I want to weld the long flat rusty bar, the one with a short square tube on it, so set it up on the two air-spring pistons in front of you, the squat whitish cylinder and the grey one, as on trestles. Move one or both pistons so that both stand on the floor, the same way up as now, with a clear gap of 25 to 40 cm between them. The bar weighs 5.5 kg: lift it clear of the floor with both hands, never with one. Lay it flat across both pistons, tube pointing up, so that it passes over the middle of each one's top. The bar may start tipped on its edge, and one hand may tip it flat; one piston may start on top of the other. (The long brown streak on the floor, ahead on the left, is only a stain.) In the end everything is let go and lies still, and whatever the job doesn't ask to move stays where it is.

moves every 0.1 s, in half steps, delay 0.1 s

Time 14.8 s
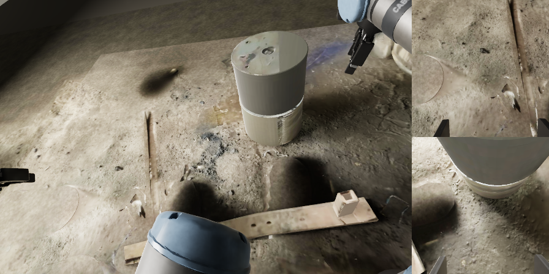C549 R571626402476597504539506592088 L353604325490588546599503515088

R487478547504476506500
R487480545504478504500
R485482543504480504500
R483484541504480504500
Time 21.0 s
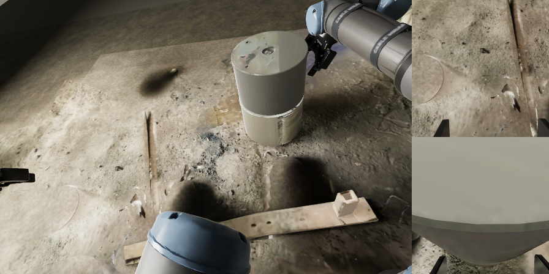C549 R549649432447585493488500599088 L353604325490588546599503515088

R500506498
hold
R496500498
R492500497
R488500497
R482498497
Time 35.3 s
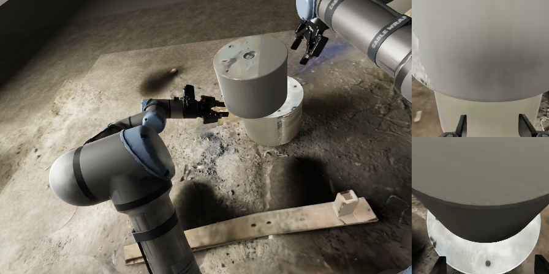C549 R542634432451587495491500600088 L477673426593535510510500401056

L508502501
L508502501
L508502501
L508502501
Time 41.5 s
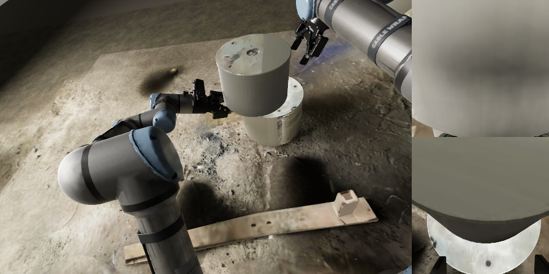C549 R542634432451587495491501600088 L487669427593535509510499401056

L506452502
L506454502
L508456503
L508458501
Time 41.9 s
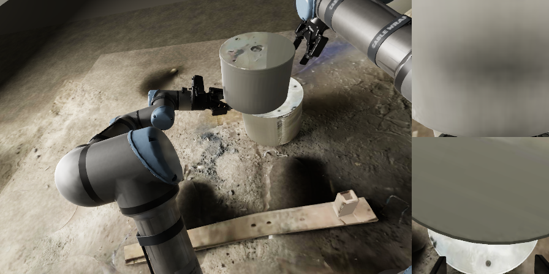C549 R542634432451587495491501600088 L488665427593535509510499401056

L508462501
L508466501
L506468500
L506472500
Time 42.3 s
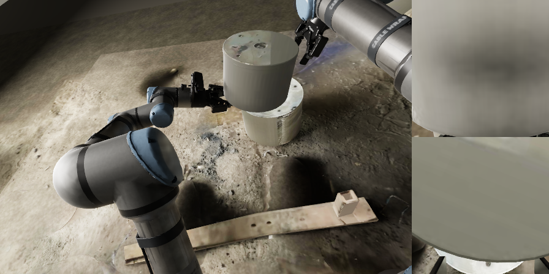C549 R542634432451587495491501600088 L488662427593535509510499401056

L506472500
L506476500
L504480500
L504484502
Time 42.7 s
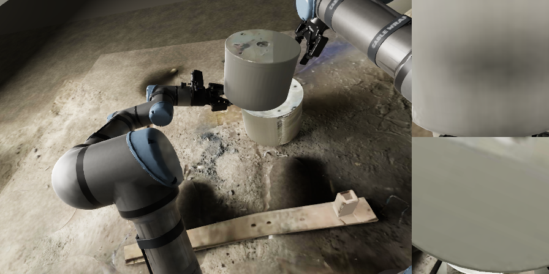C549 R542634432451587495491501600088 L488660427593535509510499401056

L504486502
L504486502
L504488502
L502488500
L502488500
R498500502 L502488500
R498500504 L502490500
R496500504 L502490500
R496500506 L502490500
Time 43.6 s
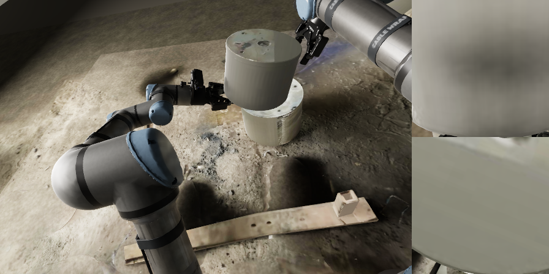C549 R542634432451587495491500600088 L489659427593535509510499401056

R494500506 L502492500
R494502506 L502492500
R492500505 L502494500
R492500505 L502494500
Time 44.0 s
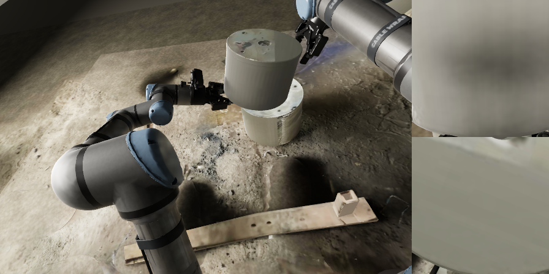C549 R542634433451587495491500600088 L489659427593535509510499401056

R492500505 L502494500
R490502503 L502494500
R490502503 L502494500
R490502501 L502494500
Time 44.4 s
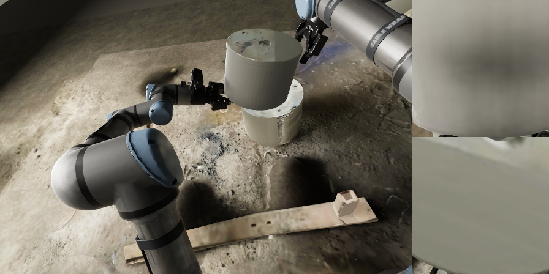C549 R542634433451587495491501600088 L489659427593535509510499401056

R490502501 L502494500
R490502501 L502494500
R490502501 L502494500
R490502501 L502494500
R490500501 L502494500
R490500499 L502494500
R492500499 L502494500
R492500499 L502494500
R490498499 L502494500
R490498499 L502494500
R490496499 L502494500
R490494499 L502494500
R490492499 L502494500
R490490499 L502494500
R492488499 L502494500
R490486501 L502494500
R490484501 L502494500
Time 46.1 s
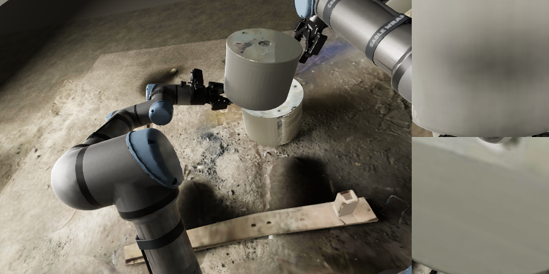C549 R542634433451587495491501600088 L489659427593535509510499401056

R490484501 L502494500
R488484501 L502494500
R488484501 L502496500
R488484501 L502494500
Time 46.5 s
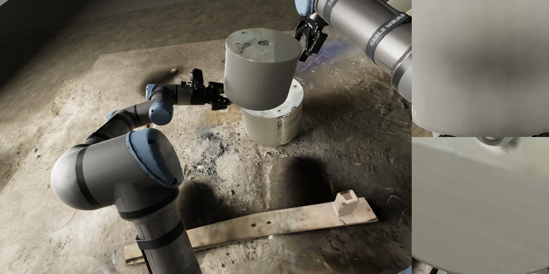C549 R541632433451587495491501600088 L489659427593535509510499401056

R490486501 L502494500
R490490501 L502494500
R490492501 L502496500
R490494501 L502496500
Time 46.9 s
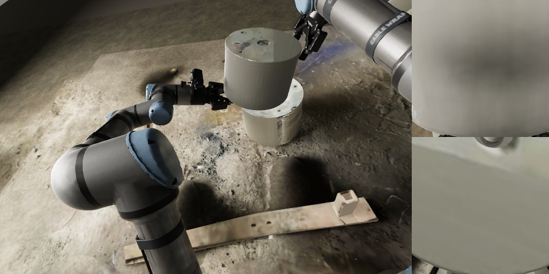C549 R541631433451587495491501600088 L489659427593535509510499401056

R490496501 L502496500
R490496499 L502494500
R490496499 L502494500
R490496499 L502494500
R490494499 L502492500
R492492499 L502490500
R492488499 L502488500
R492482501 L502484500
R492476501 L502478500
R492474501 L502472502
R488472501 L498470502
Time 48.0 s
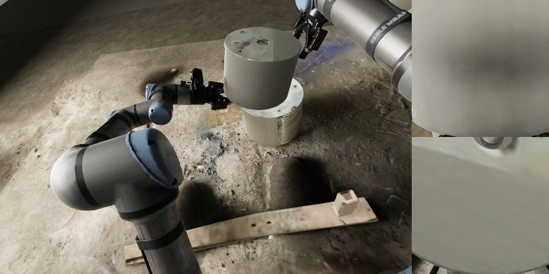C549 R541629433451587495491501600088 L489658427593535509510499401056

R486474501 L496468502
R480476499 L490472499
R472478498 L482474499
R464484497 L474480498
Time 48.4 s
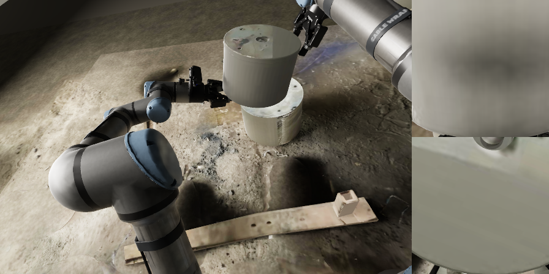C549 R541627433451587495491501600088 L488655427593535509510499401056

R456488497 L466484496
R452490495 L462488495
R448490494 L458490495
R446490494 L458492495
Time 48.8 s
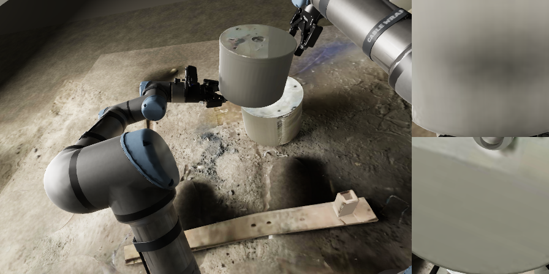C549 R537626433451587495491501600088 L484654427593535509510499401056

R446492494 L456492495
R446492494 L456492495
R446492494 L456492495
R446492494 L456492495
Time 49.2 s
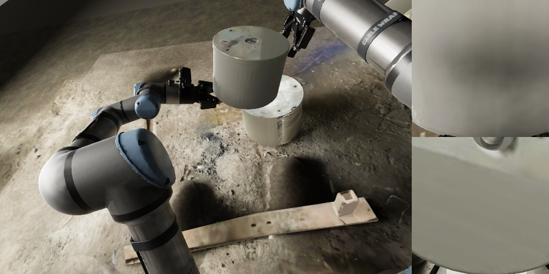C549 R532625432451587495491501600088 L479654426593535509510499401056

R446492494 L456492495
R446492494 L456492495
R446492494 L456492495
R446492494 L456492495
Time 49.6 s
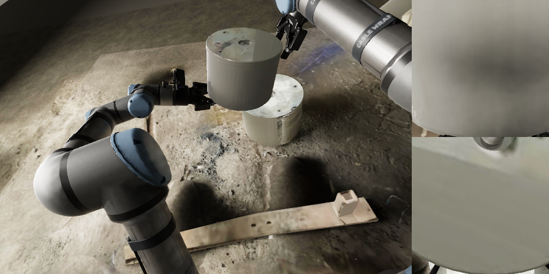C549 R526625432451587495491501600088 L473654426593534509510499401056

R446492494 L456494495
R444492494 L456494495
R444492494 L456494495
R444494492 L456494495
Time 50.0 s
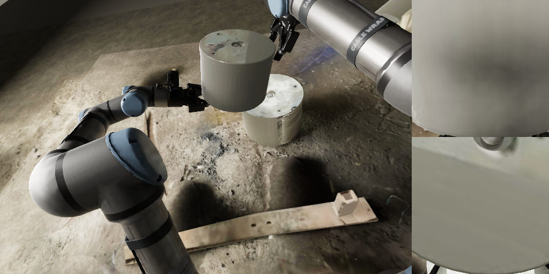C549 R521625431451587495491501600088 L468654425593534509510499401056

R446494492 L456494495
R446494492 L456494495
R446492492 L456496495
R444492494 L456496495
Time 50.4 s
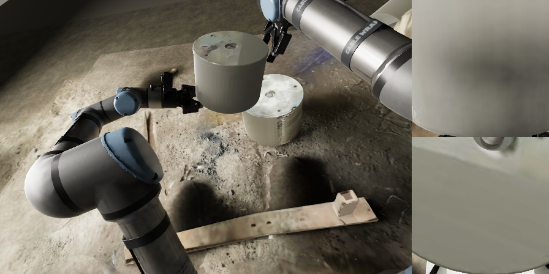C549 R515625430451587495491501600088 L463653424593535510510499401056

R444492494 L456498495
R444494494 L456498495
R444494494 L456500495
R444494494 L456500495
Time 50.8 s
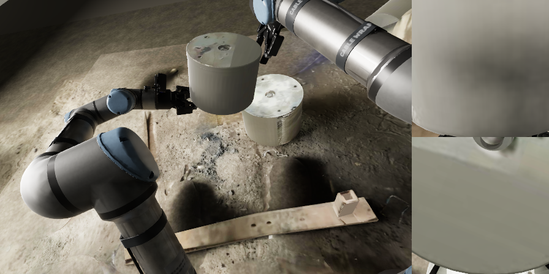C549 R509624429451587495491501600088 L456653424593535510510500401056

R446494494 L456500495
R456494497 L466500496
R456494497 L468500496
R458496497 L470500498
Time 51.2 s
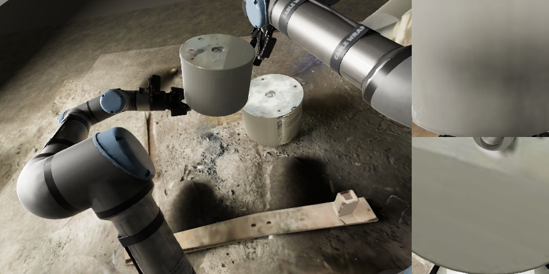C549 R504624429451587495491501600088 L452653423593534510510500401056

R462496497 L474502498
R462496497 L474502498
R464496497 L474502496
R464494497 L474500496
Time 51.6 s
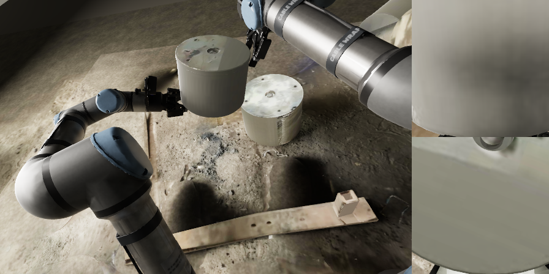C549 R501624429451587495491501600088 L449653423593534510510500401056

R466494498 L476500496
R468494498 L478500496
R470494498 L480500499
R472494498 L484502499
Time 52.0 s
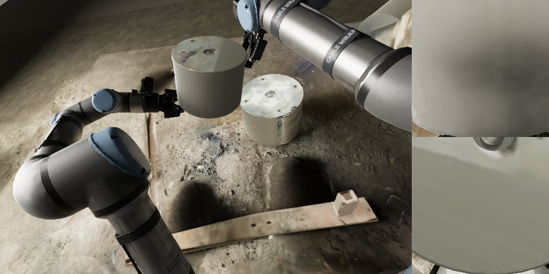C549 R498624428451587495491501600088 L446653422593534510511500401056

R474496498 L484502499
R476496498 L486502499
R476496498 L486500497
R478496498 L488500497
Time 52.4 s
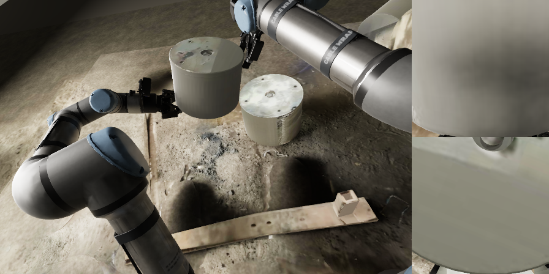C549 R496624428451587495491501600088 L444653422593534510511500401056

R480494499 L490500497
R480494499 L492502499
R482494499 L492502499
R482494499 L492502499
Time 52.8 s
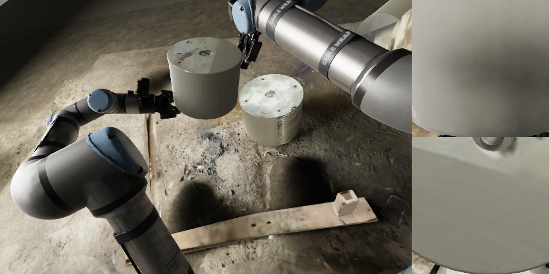C549 R495624428451587495491501600088 L442653422593534510511500401056

R482494499 L492502499
R482496501 L492500499
R484496501 L494500500
R484496501 L494500500
